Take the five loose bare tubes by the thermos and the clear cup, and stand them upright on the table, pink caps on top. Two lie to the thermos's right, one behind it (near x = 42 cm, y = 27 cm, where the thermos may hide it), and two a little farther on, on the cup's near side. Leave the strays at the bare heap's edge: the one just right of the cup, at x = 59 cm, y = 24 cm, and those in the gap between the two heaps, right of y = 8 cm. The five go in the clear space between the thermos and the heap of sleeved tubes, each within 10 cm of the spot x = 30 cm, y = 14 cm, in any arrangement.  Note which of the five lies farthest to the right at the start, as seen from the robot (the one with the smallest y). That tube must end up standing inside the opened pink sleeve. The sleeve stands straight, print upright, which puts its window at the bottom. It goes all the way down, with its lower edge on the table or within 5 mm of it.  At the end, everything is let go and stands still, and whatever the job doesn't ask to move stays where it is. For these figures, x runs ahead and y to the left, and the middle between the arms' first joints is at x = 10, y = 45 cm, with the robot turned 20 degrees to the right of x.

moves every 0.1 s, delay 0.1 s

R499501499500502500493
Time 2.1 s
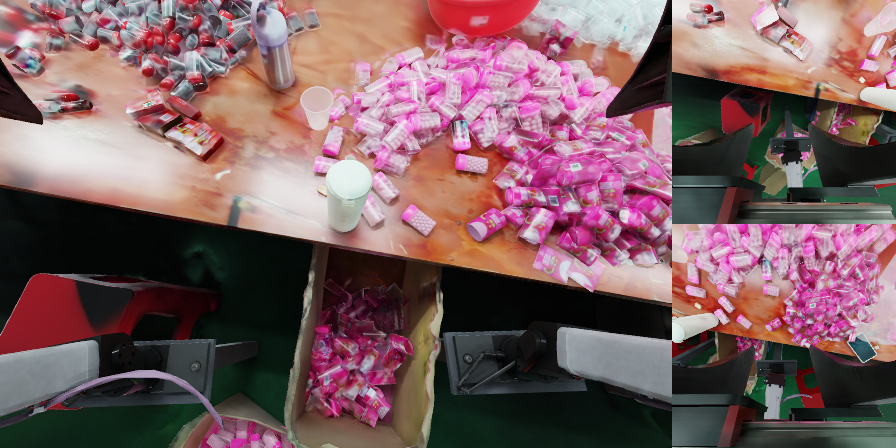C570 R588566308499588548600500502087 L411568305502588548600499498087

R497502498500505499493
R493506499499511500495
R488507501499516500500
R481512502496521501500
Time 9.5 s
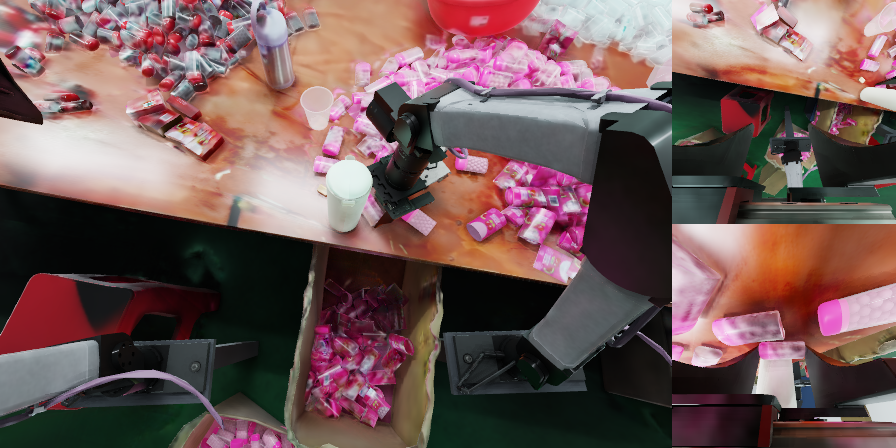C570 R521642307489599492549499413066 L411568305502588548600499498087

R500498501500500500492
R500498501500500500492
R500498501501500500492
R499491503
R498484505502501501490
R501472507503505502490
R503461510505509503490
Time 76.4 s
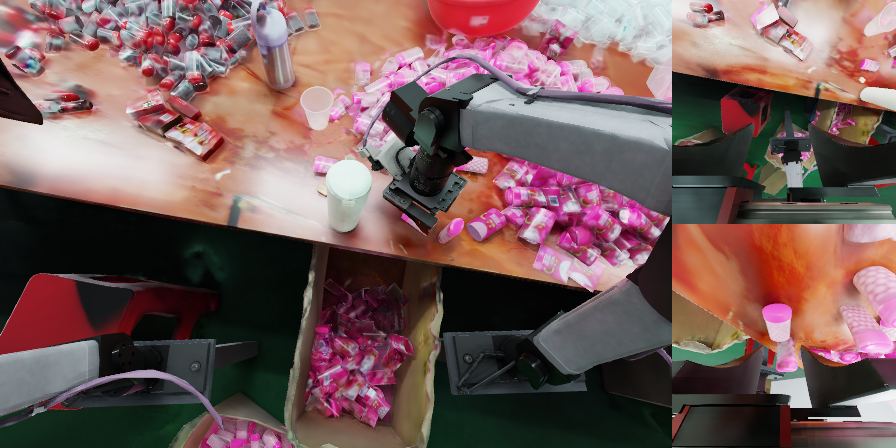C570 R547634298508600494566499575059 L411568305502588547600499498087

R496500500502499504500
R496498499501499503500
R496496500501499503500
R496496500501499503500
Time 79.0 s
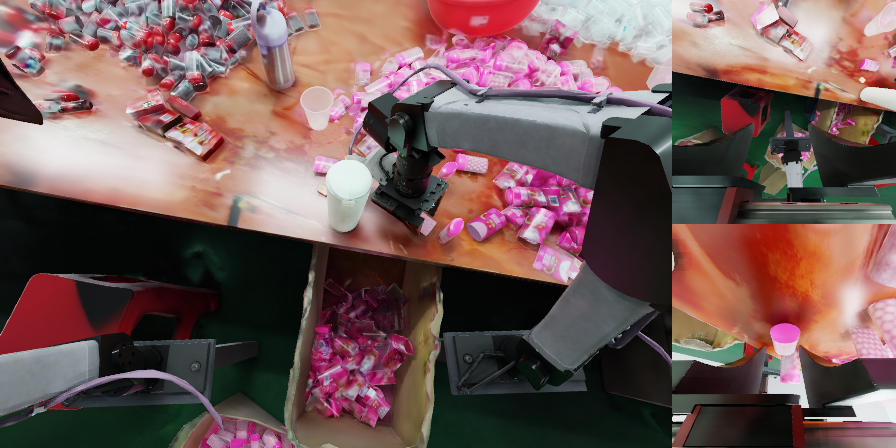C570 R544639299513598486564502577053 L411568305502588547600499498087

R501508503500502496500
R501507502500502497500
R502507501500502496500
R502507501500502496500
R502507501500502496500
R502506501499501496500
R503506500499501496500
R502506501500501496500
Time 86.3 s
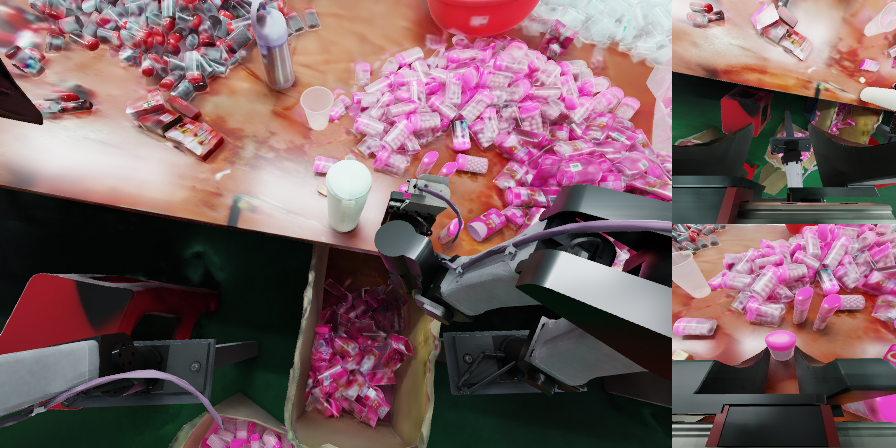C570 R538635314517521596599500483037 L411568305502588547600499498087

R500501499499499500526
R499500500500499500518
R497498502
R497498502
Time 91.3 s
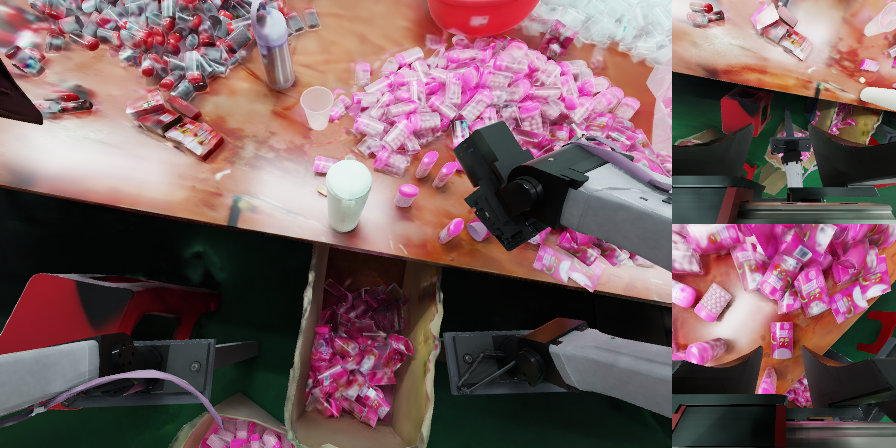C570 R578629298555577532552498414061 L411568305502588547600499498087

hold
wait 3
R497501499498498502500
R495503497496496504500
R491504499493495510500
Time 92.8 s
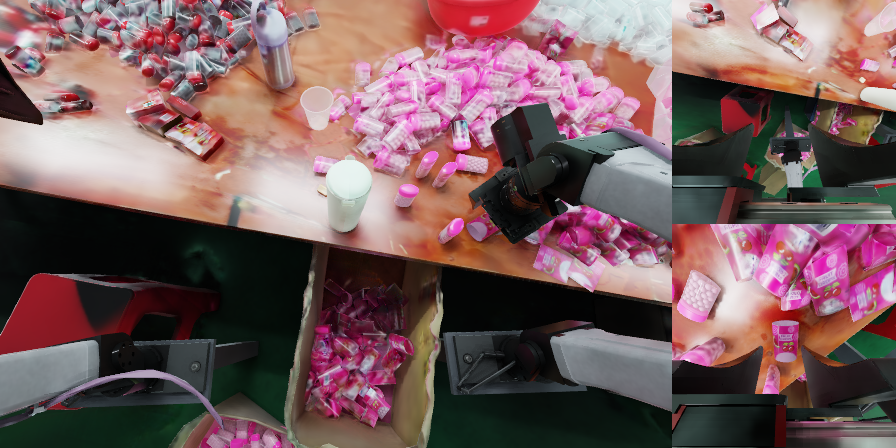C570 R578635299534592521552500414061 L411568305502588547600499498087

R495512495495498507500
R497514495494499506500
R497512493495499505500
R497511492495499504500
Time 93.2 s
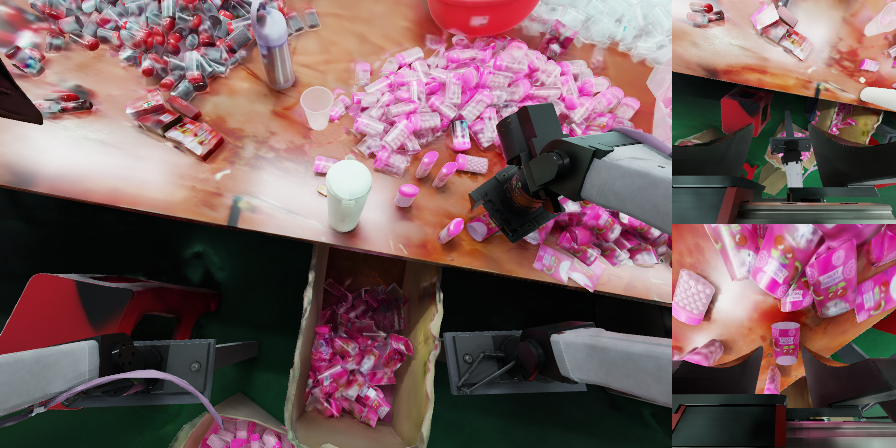C570 R578637300530594518551501414061 L411568305502588547600499498087

R497511493496499504500
R497510492496498503500
R497510490495498503500
R496509489495498503500
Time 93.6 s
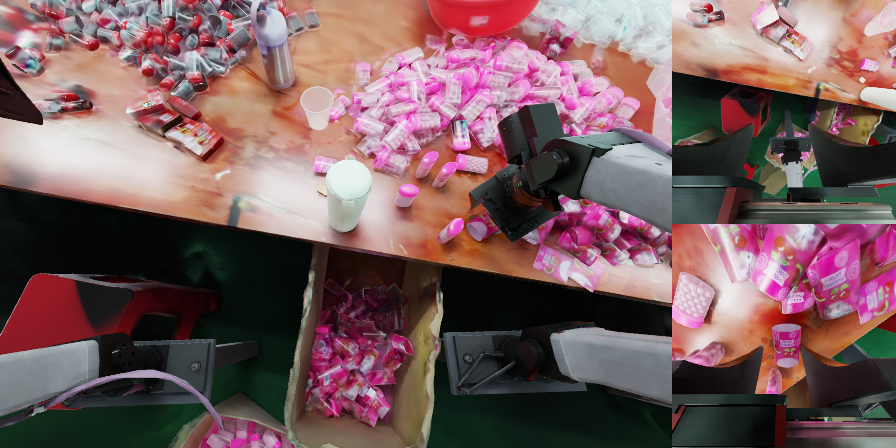C570 R578637301529594518550501413061 L411568305502588547600499498087

R496509490495498503500
R496510490495498503500
R497510490495498503500
R497508490496498502500
R498505494498498501500
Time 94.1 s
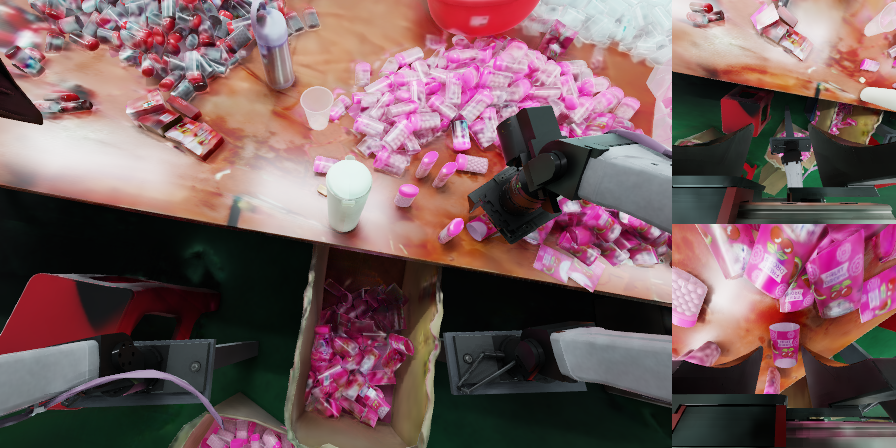C570 R578639299528595516550500414061 L411568305502588547600499498087

R499502497
hold
hold
hold
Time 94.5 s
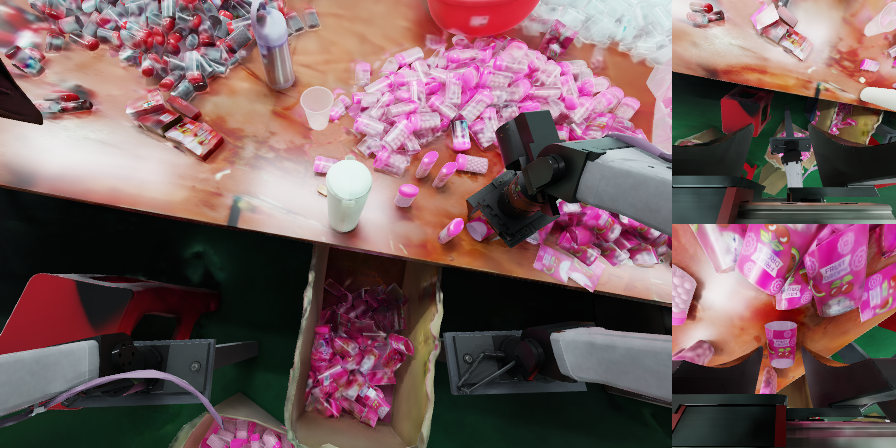C570 R577640298527595515552499414061 L411568305502588547600499498087

hold
R500499500500500500473
R500499501500500500473
R500499501500500500484
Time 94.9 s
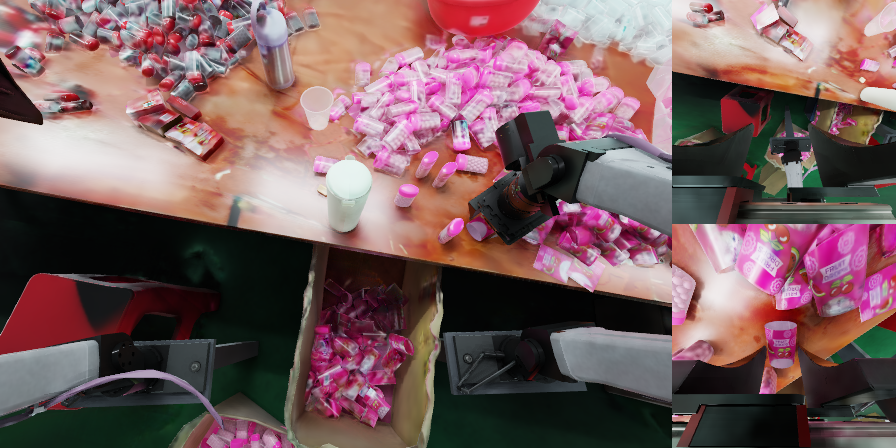C570 R577640298527595515552499414047 L411568305502588547600499498087

R500499501500500500491
R500499501500500500491
R500499501500500500491
R499492504501499500490
R498485507503497501490
R498478505502490501490
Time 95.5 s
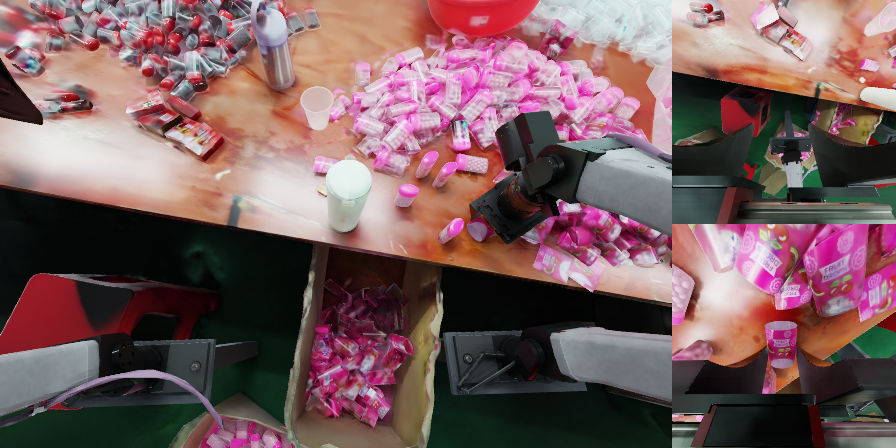C570 R577640297527595514552498415043 L411568305502588547600499498087

R499473505503483501490
R501479499502478500490
R503488494502474500490
R504496489500472500490
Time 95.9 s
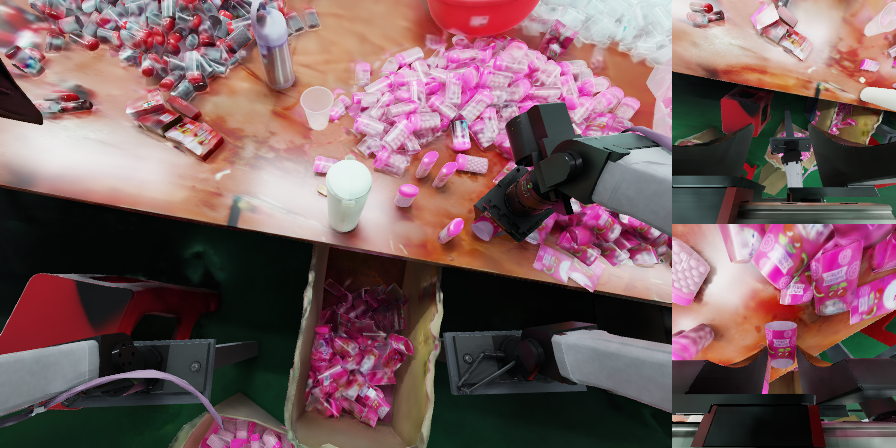C570 R577634297523595519565499424043 L411568305502588547600499498087

R505502484499471500490
R505505483499471500490
R504505485500472500490
R502503490500478500490
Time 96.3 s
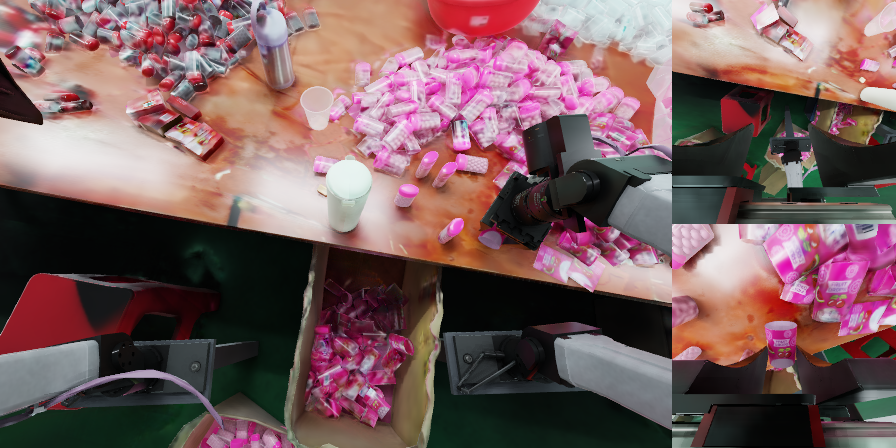C570 R579635293517595524583499444043 L411568305502588547600499498087

R501504493500479500490
R501506495501480500490
R501505496501485500490
R501505497501487501490
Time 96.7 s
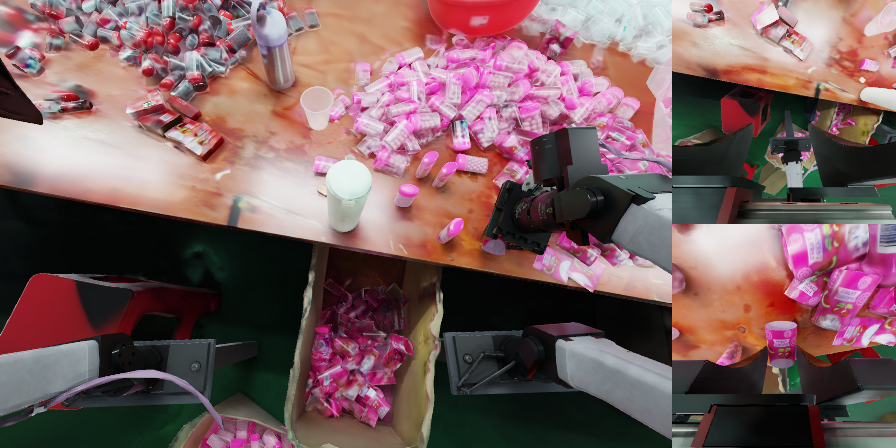C570 R579637290512595527593499462043 L411568305502588547600499498087

R500506499501489501490
R500507499500491501490
R499507499499494501490
R499506499499497501490
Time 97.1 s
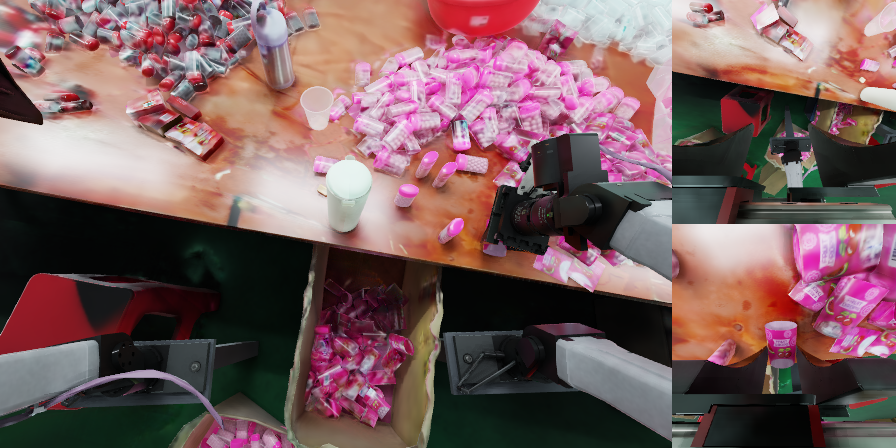C570 R580638290510595529596498472043 L411568305502588547600499498087

R499505498
R499504497
R499503498
R499503498
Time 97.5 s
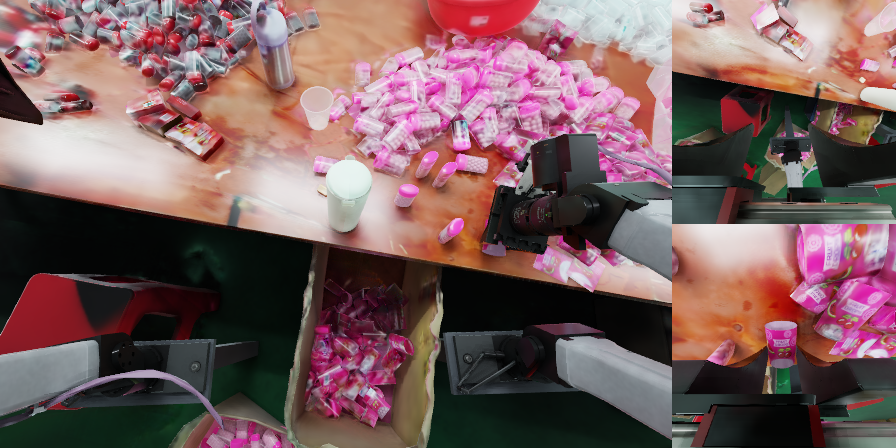C570 R580639290510595529597498474043 L411568305502588547600499498087

R499503498
R499503498
R500502499
hold
hold
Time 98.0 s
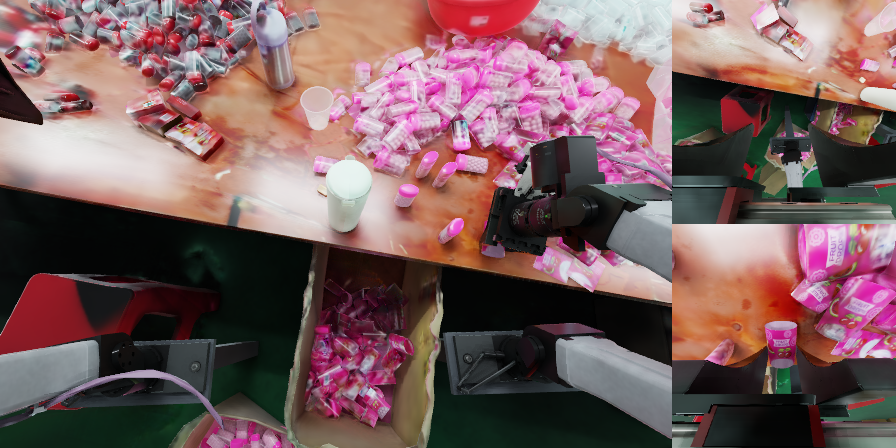C570 R580640290509595528597499474043 L411568305502588547600499498087

hold
hold
R500500500500500500524
R500500500500500500524
R500500500500500500517
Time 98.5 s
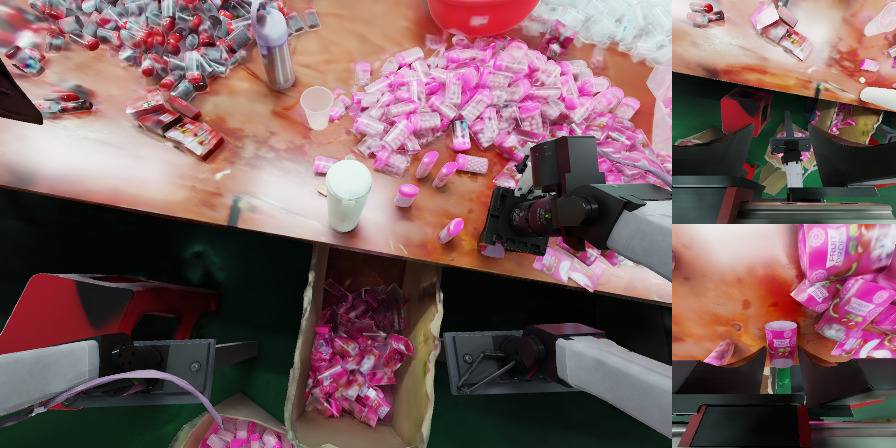C570 R580640290509595528597499474057 L411568305502588547600499498087

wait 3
R499498502
R498496504499499502500
R498496506494498503500
R498495508490498505500
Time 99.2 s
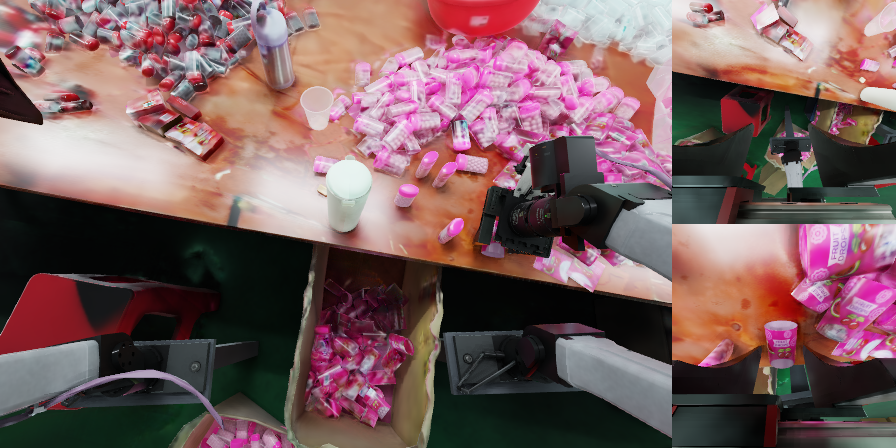C570 R579641289508596526597499474066 L411568305502588547600499498087

R499493514487498506500
R500492516485499506500
R500493517483499506500
R500495516483499506500
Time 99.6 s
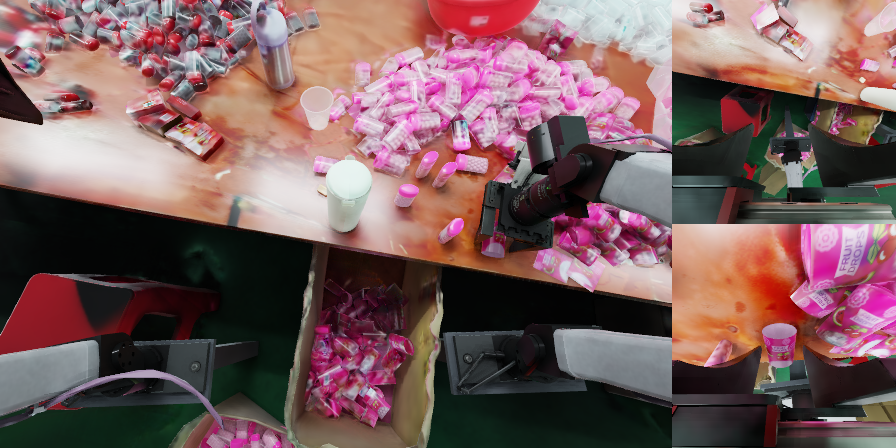C570 R580641290502600505597499474066 L411568305502588547600499498087

R500496514486500505500
R500497511489500504500
R499499507493500503500
R499501505496500502500
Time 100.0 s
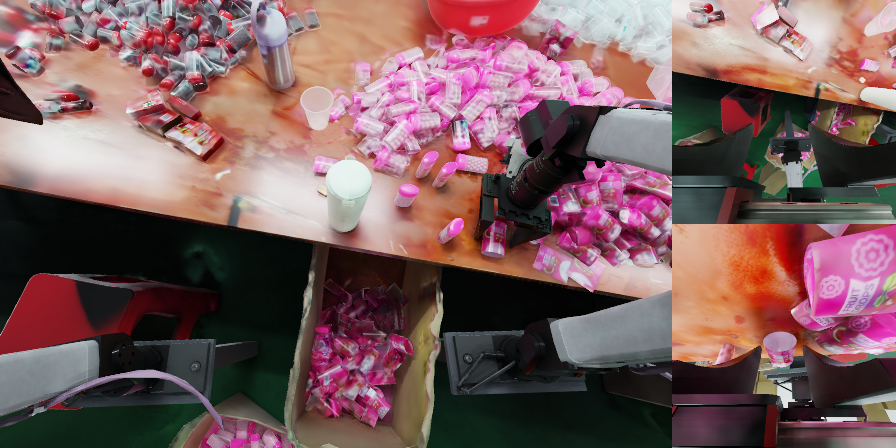C570 R580641292497599486596499474066 L411568305502588547600499498087

R499499504
R499496505
R499495506
R499495506
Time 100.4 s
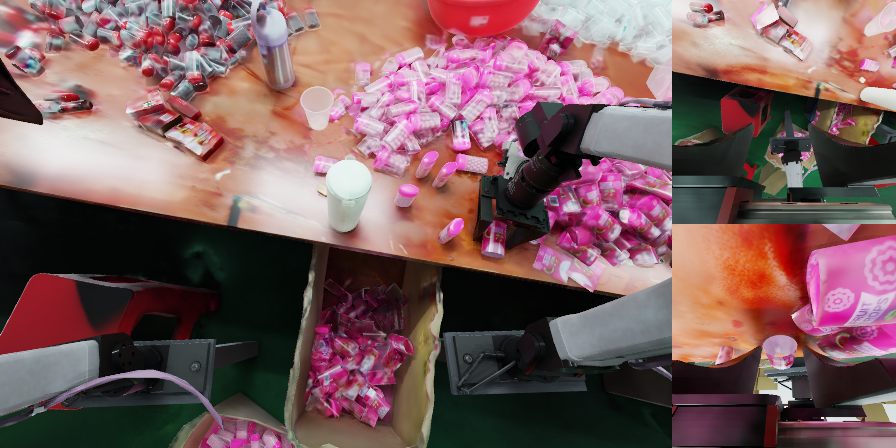C570 R580642291496599483596499474066 L411568305502588547600499498087

R499495506
R499495506
R499497506
R500498503
hold
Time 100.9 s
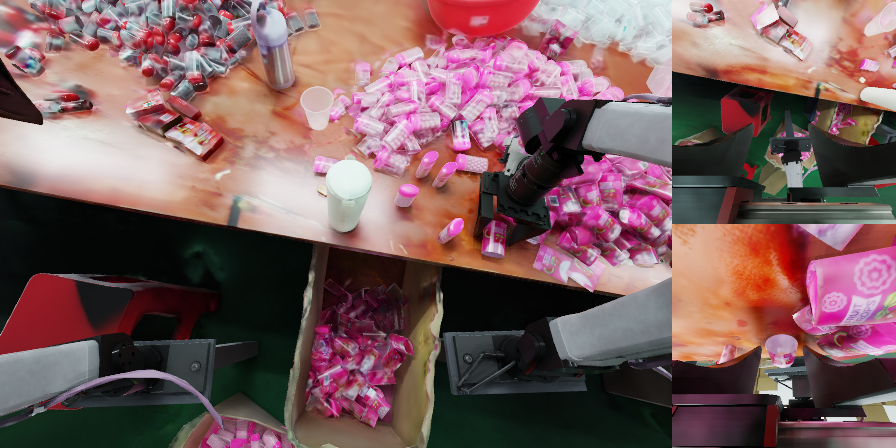C570 R580641293496599484596500474066 L411568305502588547600499498087

hold
hold
hold
R500500500500499500468
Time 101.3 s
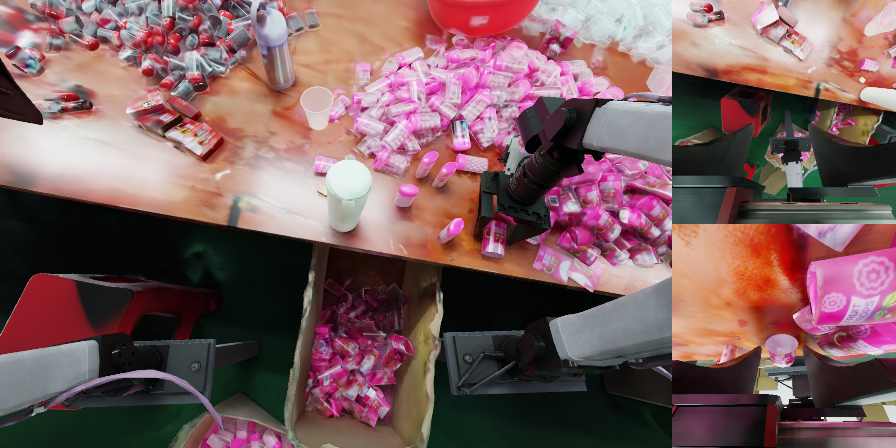C570 R580641293496599484596500474066 L411568305502588547600499498087

R500500500500499500468
R500500500500500500482
R500500500500500500491
R500500500500500500491
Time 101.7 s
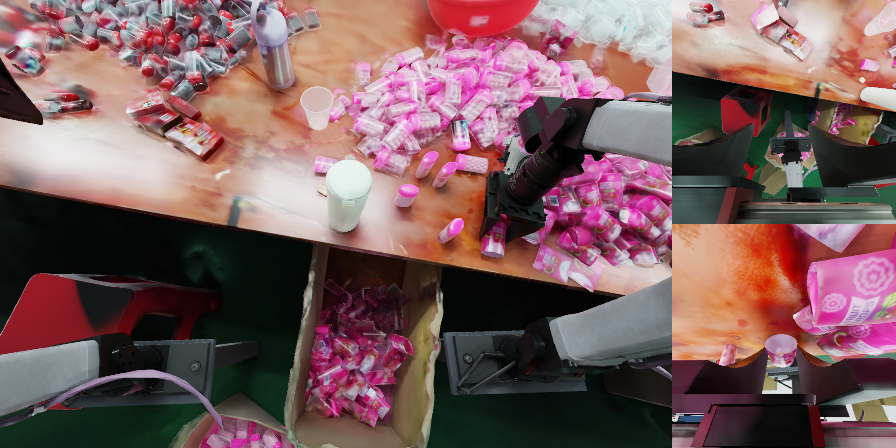C570 R580641293496599484597500474043 L411568305502588547600499498087

R500500500500500500491
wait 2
R500495502502501499490
R500490504503501498490
R498477505507502496490
R495466506511502494490
R492460507518502492490
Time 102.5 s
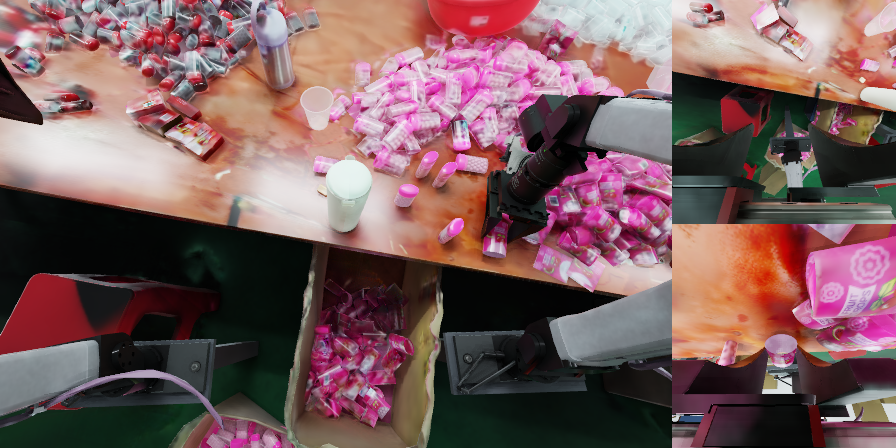C570 R580638292496599484596500474043 L411568305502588547600499498087

R490461509524503491490
R488463508525504490490
R486467505524504490490
R483472508524504491490
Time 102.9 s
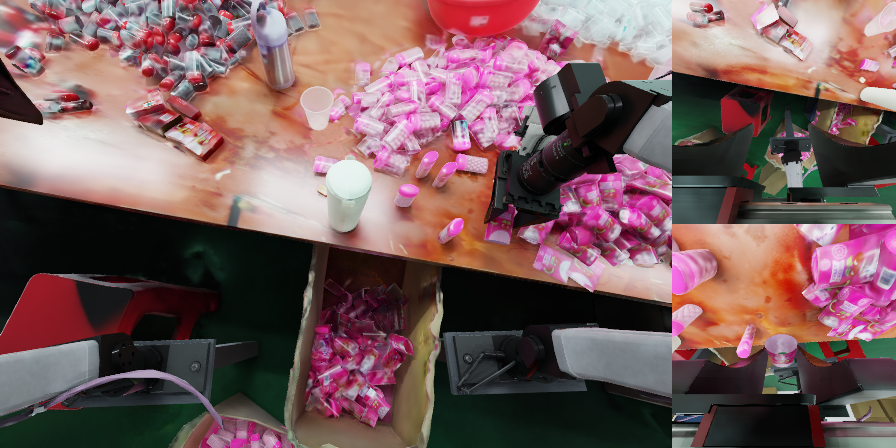C570 R575624296502600509597500475043 L411568305502588547600499498087

R483474509524505491490
R481476511525506491490
R481478512525506491490
R481480512526506491490
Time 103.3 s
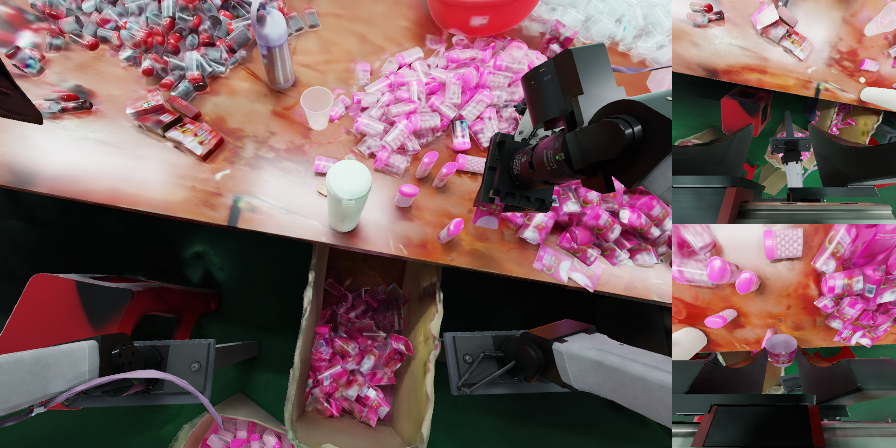C570 R566614301508593536598500478043 L411568305502588547600499498087

R482482512526506491490
R483485512527506491490
R484487512528506492490
R486494511527506491490
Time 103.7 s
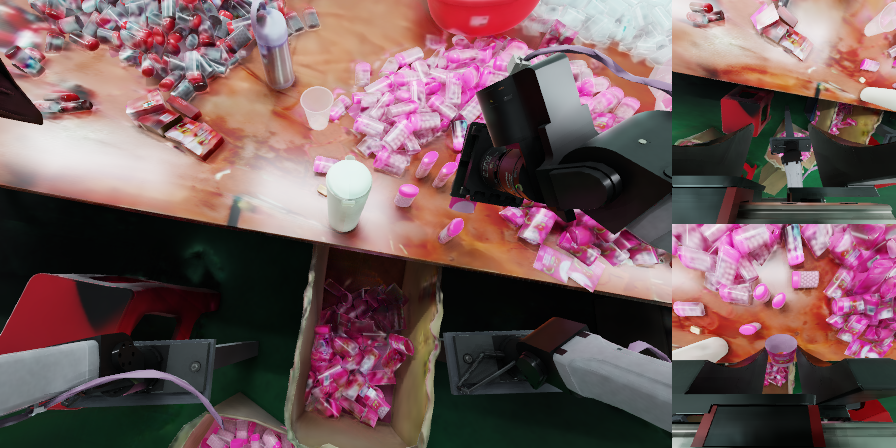C570 R555608306512579560598499481043 L411568305502588547600499498087

R487499510526505490490
R490503508525504488490
R493506507524503486490
R497509504523503485490
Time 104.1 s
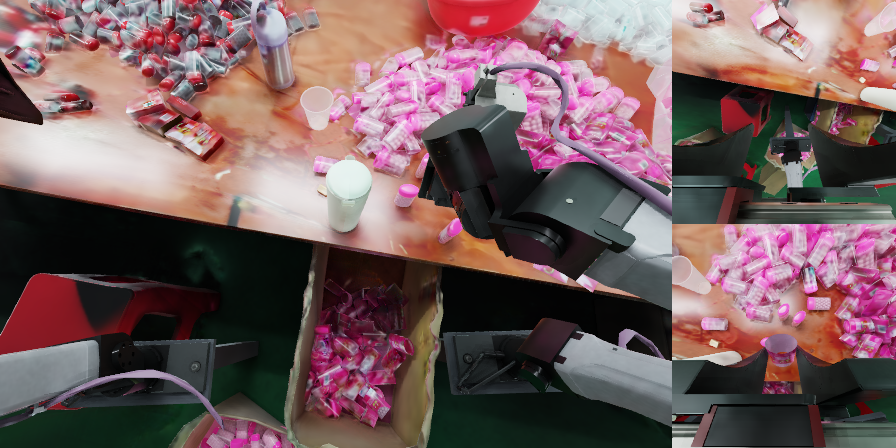C570 R544607310513559580599499484043 L411568305502588547600499498087

R501510502523502484490
R504511500522502485490
R507512497519502485490
R512510495512503486490
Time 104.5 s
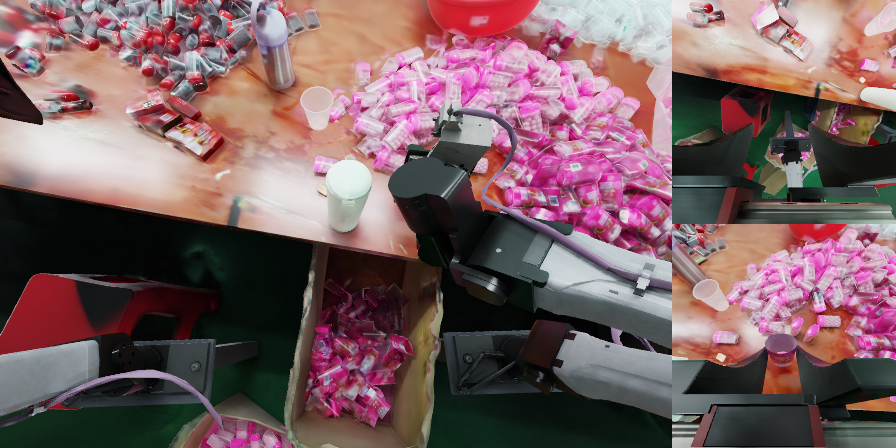C570 R538610313513535593599499486043 L411568305502588547600499498087

R512510495509503489490
R509507496508503495490
R506509495507502496490
R507509495505502496490
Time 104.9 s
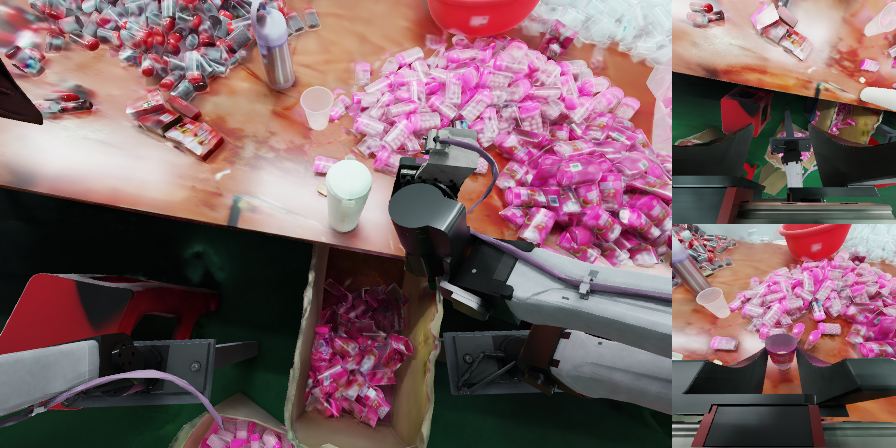C570 R537611314514522596599497486043 L411568305502588547600499498087

R507506496503503497490
R506503497503503499490
R503500499504503502490
R504501498503502501490
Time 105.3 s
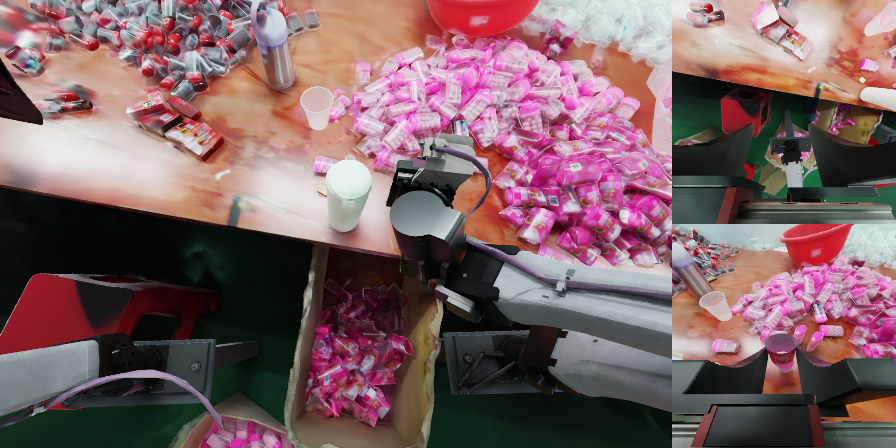C570 R536611315514518597599499486043 L411568305502588547600499498087

R507504496
R508504495
R508505495
R508504495
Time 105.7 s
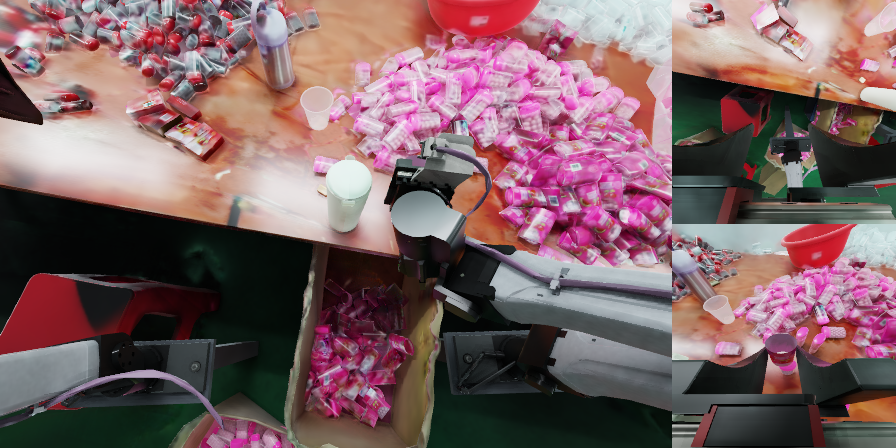C570 R535611315514517598599500486043 L411568305502588547600499498087

R508504495
R506503496
R503500497
R501499498
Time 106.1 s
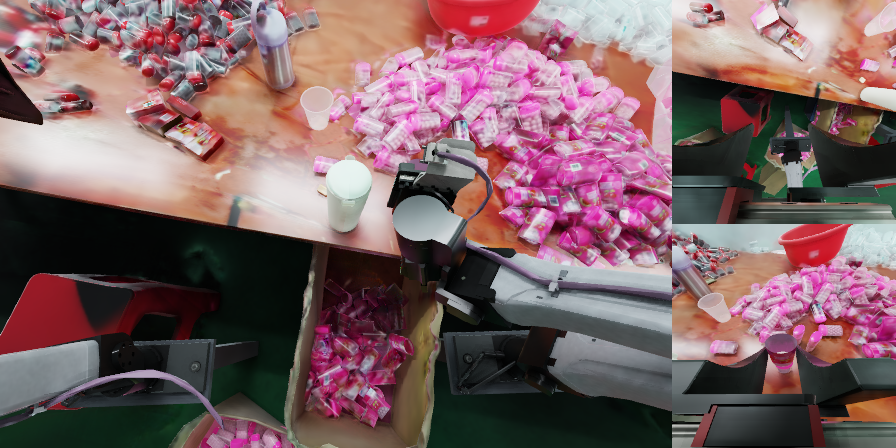C570 R537612314515517597599499485043 L411568305502588547600499498087

hold
hold
hold
hold
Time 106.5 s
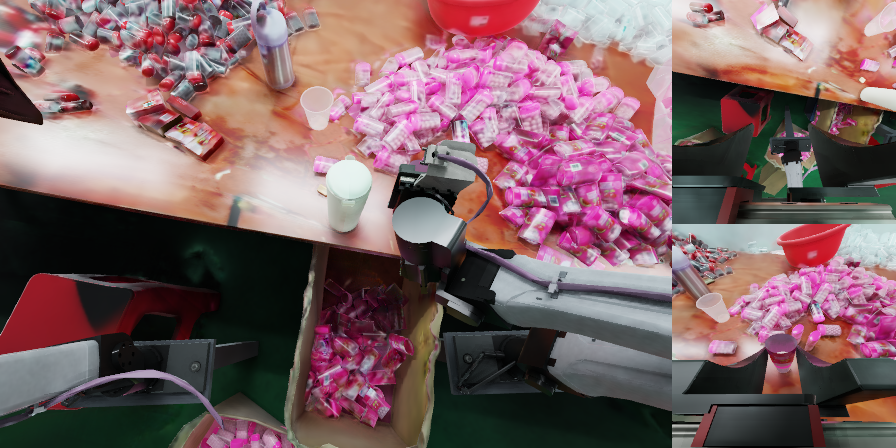C570 R537612314516516597599498484043 L411568305502588547600499498087

R500501500
R500504500499500500490
R500507500
R500510500
R500513500
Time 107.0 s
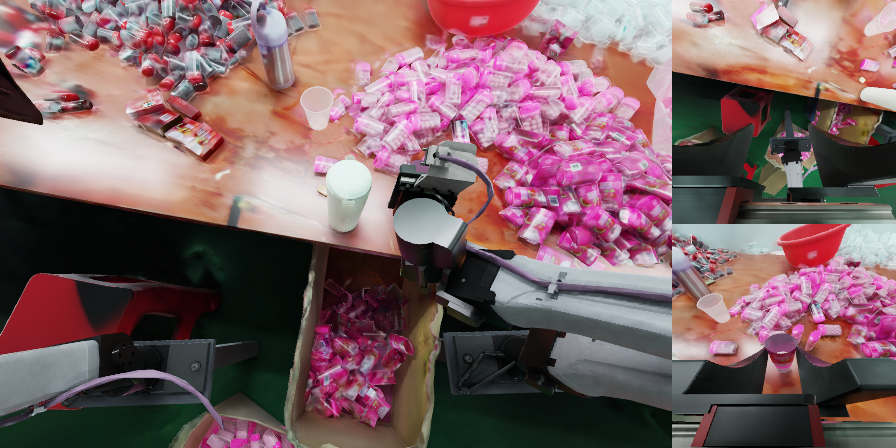C570 R537612314516516597599499484043 L411568305502588547600499498087

R500515500
R500515500
R500515500
R500521500
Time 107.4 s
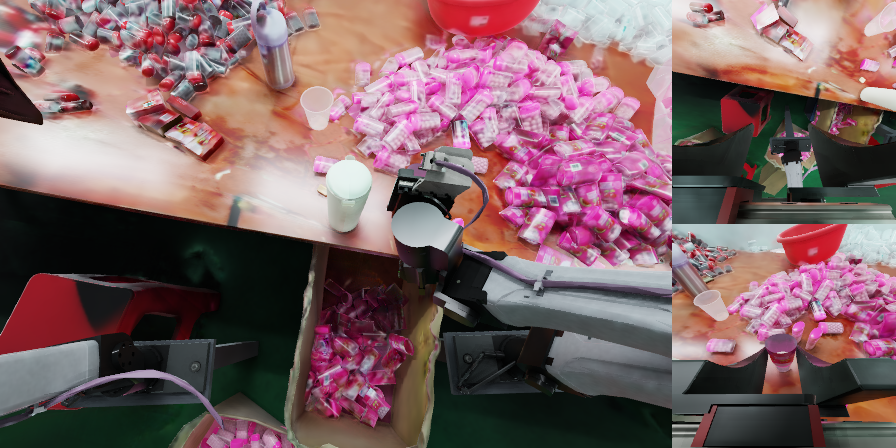C570 R537615314516516597599499484043 L411568305502588547600499498087

R501526500
R501530499498500497490
R501528499498500497490
R501521499498500498490
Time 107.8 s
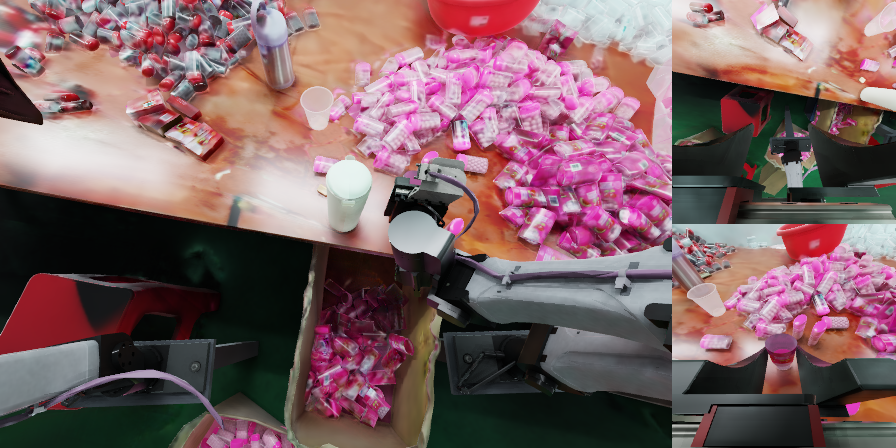C570 R537622314516516597599500484043 L411568305502588547600499498087

R501517499
R500515500
R500515500
R501514499
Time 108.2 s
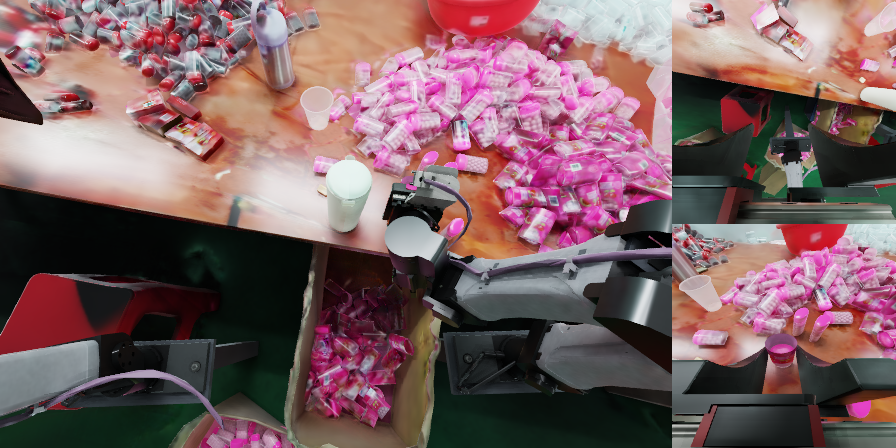C570 R537626314516516597599499484043 L411568305502588547600499498087

R501512500
R500513500
R500513500
R500512500
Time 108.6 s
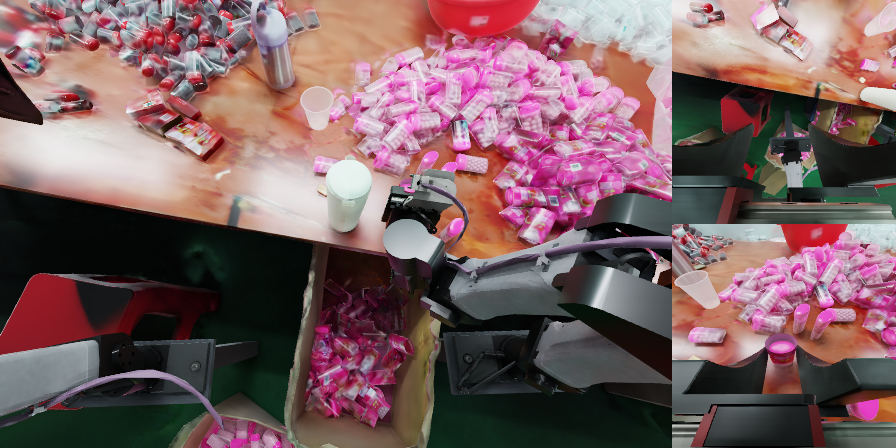C570 R537628314516516597599499484043 L411568305502588547600499498087

R500509500500500500490
R500507500
R501508499
R501507499
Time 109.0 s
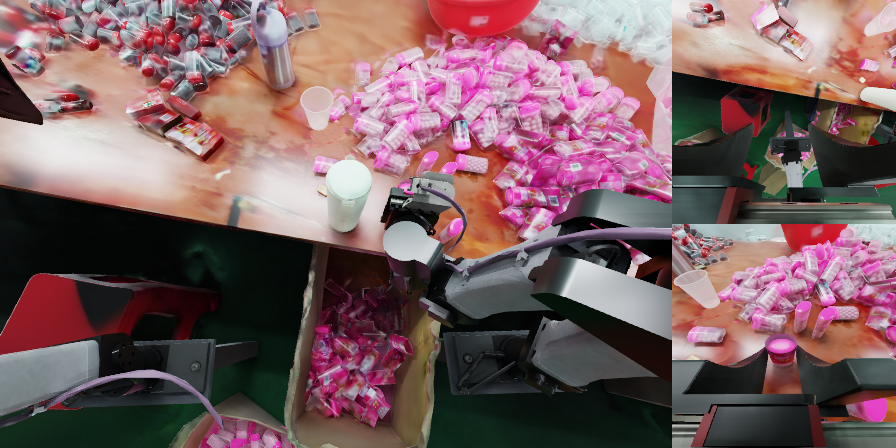C570 R537630314516515598599501484043 L411568305502588547600499498087

R501506500
R500504500
R500502500
hold
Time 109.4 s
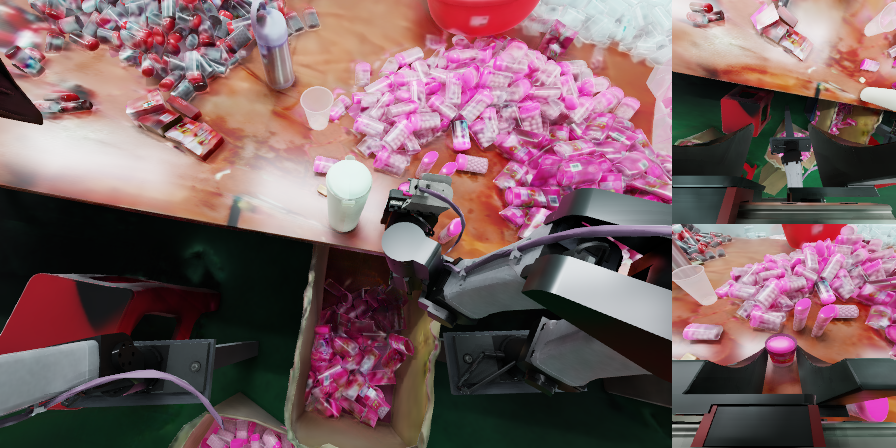C570 R537631314516516597599499484043 L411568305502588547600499498087

hold
R500501500499500500523
R499501500499500500523
R499500501500500501516
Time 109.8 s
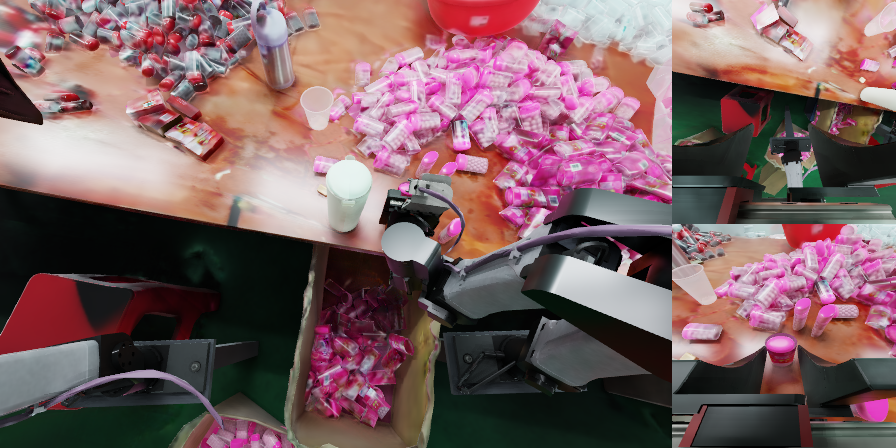C570 R538631314516516597599498484057 L411568305502588547600499498087

R498498501
R498498501
hold
R495492503501499506500
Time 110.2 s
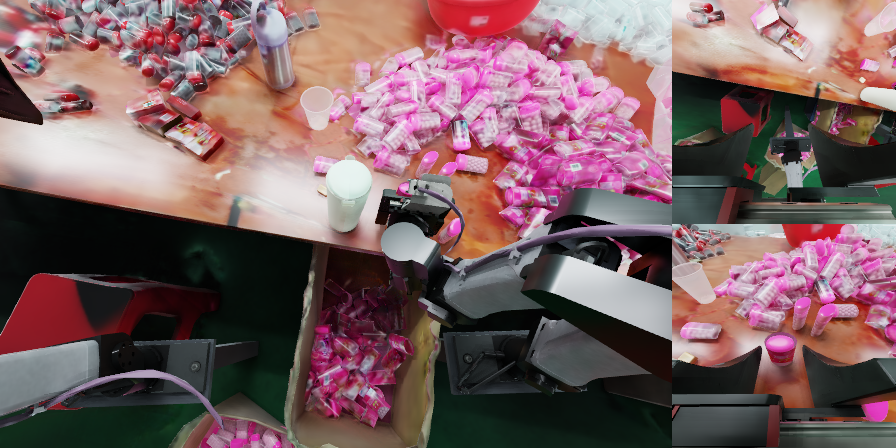C570 R538631314516516597599498484065 L411568305502588547600499498087

R490486505501498510500
R487476507498495510500
R484466509495492510500
R485464509493487508500
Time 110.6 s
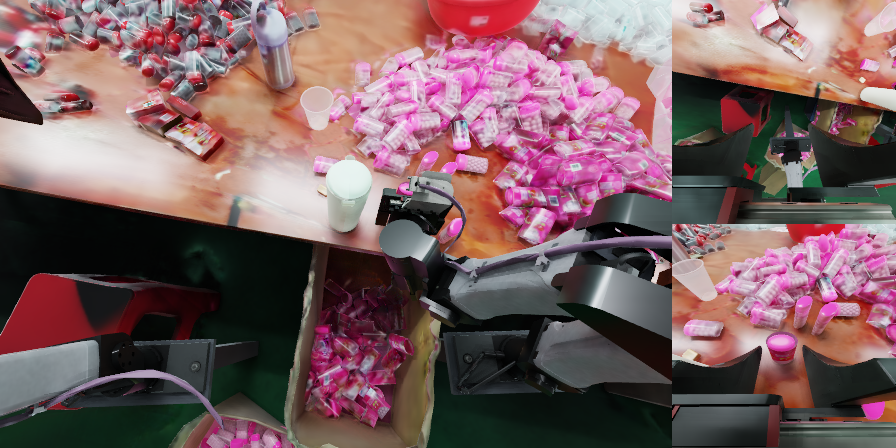C570 R537630313514521597599498486065 L411568305502588547600499498087

R487467507491483505500
R486475504491477504500
R482476504493473504500
R480478507493470503500
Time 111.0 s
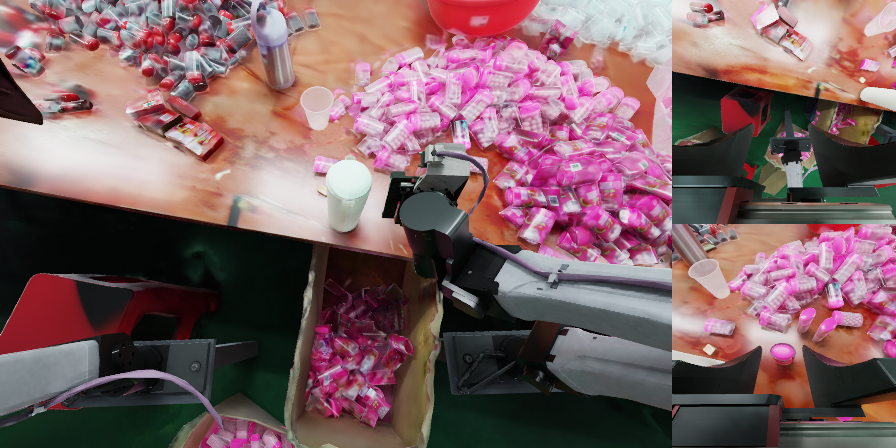C570 R536622314500533595600501500065 L411568305502588547600499498087

R480480509493468500500
R478483516493468499500
R477485520493467498500
R476486525494467497500
